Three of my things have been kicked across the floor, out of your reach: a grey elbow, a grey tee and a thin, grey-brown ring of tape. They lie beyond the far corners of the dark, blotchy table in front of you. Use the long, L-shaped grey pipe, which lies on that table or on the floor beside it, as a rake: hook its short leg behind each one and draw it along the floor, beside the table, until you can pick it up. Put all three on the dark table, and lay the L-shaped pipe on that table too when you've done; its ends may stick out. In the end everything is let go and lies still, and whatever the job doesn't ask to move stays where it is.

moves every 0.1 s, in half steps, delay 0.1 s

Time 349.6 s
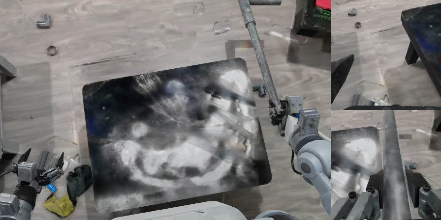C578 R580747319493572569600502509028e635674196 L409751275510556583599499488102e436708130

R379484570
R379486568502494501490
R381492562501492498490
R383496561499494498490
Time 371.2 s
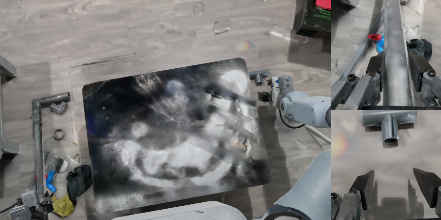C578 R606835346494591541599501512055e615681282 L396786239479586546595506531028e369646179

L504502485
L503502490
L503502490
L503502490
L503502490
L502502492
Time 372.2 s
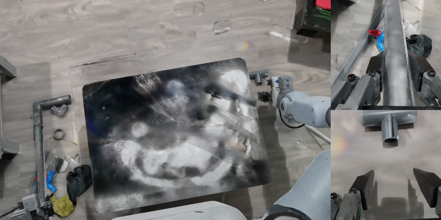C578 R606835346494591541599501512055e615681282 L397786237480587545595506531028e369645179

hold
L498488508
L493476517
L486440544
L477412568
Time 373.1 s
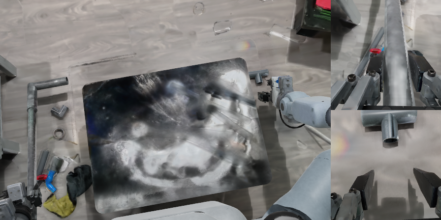C578 R606835346494591541599501512055e615681282 L393763250485581557597503522028e380627167

L526438511532530498490
L531442502531530500490
L550446499530532498490
L560450494528532495490
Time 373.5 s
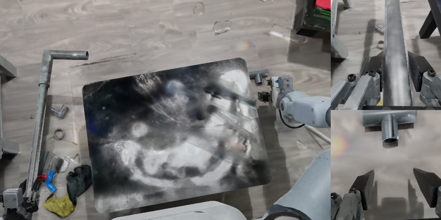C578 R606835346494591541599501512055e615681282 L402751252502566575600498499028e386619166

L576460488526534495490
L585470484524536496490e504520470
L602488485520538495490e495540465
L606496486519538497490
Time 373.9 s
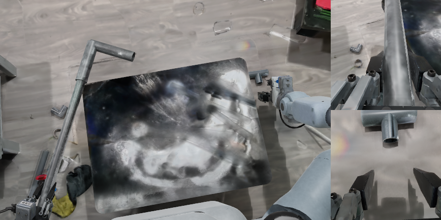C578 R606835346494591541599501512055e615681282 L420745248526553581596498471028e385622164

L610526485513542499490
L606552486508542500490
L574576494506532502490
L546590500501522502490e440606552
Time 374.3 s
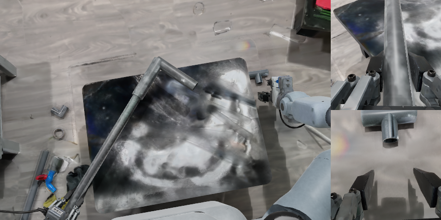C578 R606835346494591541599501512055e615681282 L441755245548549573584500446028e377636167

L516586502501510504490e453592555
L502572507
L499556504
L499546504
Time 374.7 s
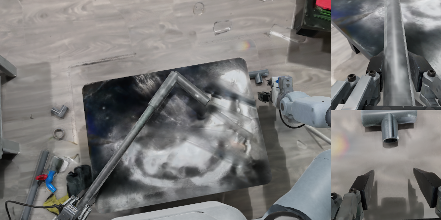C578 R606835346494591541599501512055e615681282 L443771244549550571582501442028e368652178

L498528506
L500516506
L500502508502500499529
L502496509502502499529
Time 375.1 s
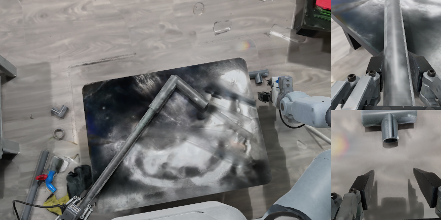C578 R606835346494591541599501512055e615681282 L443776244550550571582501442030e366658183

L500496508502500499526
L495496509502500501509
L496498507
L498496508
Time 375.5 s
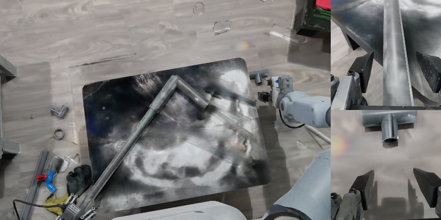C578 R606835346494591541599501512055e615681282 L443776244550550570581501442056e366658183

L500498506
L501498504
hold
hold
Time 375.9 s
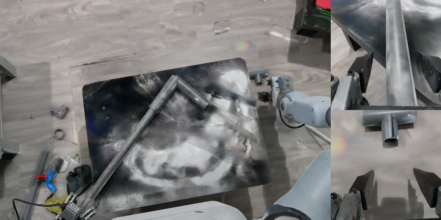C578 R606835346494591541599501512055e615681282 L443775245550550571581501442056e366657182

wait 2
L497484497
L496468493
L484438506493500504500
L476414520486500506500
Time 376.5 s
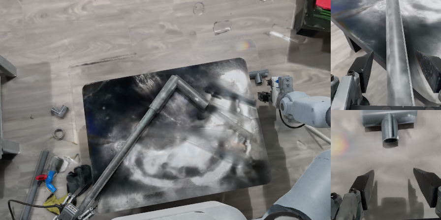C578 R606835346494591541599501512055e615681282 L442770244550553568581500441056e369650176

L450440567480498513500
L436486596472500519500
L432524610476502520500
L434544610480500519500e458556561
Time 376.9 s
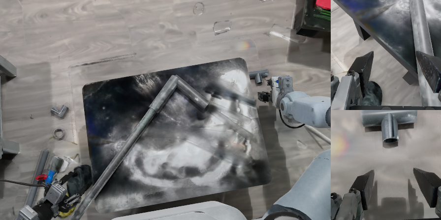C578 R606835346494591541599501512055e615681282 L430766259543570557582497442056e374643168

L434568602480500519500e452572582
L432578595481498517500
L434584594481498515500
L434584596483498518500
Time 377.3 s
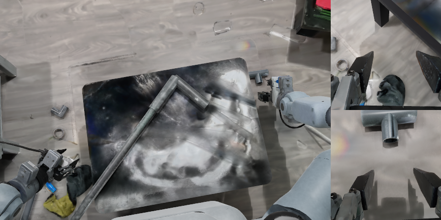C578 R606835346494591541599501512055e615681282 L418781277533583545582498443056e367658184

L436588594483496516500
L437590592481496515500
L435594590481496515500
L436592594484496514500
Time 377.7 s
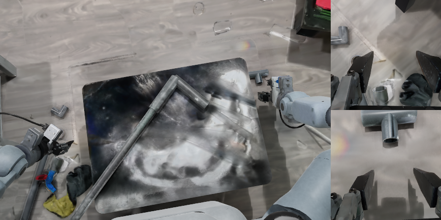C578 R606835346494591541599501512055e615681282 L408799295524591534583499444056e365675204

L437596590484496514500e525588603
L435596590481494515500e537586606
L441598583482494514500
L443598584482494514500
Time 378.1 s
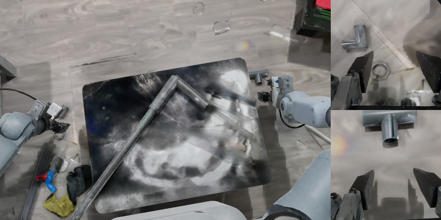C578 R606835346494591541599501512055e615681282 L399818313516596523584499445056e372691226

L446586576484494514500
L450574567486494513500
L457550542490496507500
L468532526494496507500
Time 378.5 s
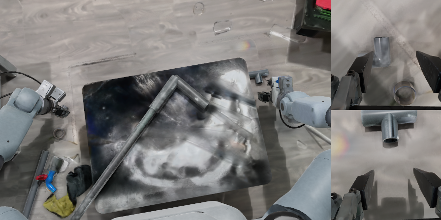C578 R606835346494591541599501512055e615681282 L393832326510599513584499446056e384701245

L475516509496498505500
L491506502
L494502498
hold
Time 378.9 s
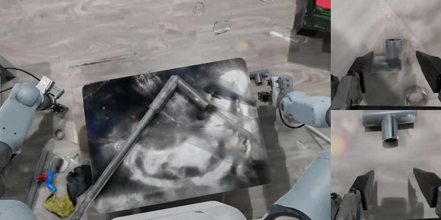C578 R606835346494591541599501512055e615681282 L390834328508599512585500447056e388703249

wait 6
L504512501
L505524504500498500500
L508538500500496500500
L506546500500494500500
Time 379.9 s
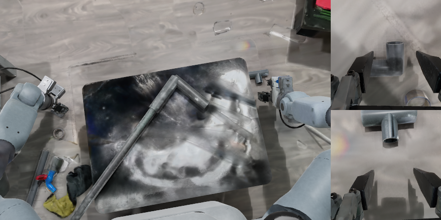C578 R606835346494591541599501512055e615681282 L391838329507599512585500448056e391705251

L502536499
L498522499
L496508501500498500460
L498504499500498500460
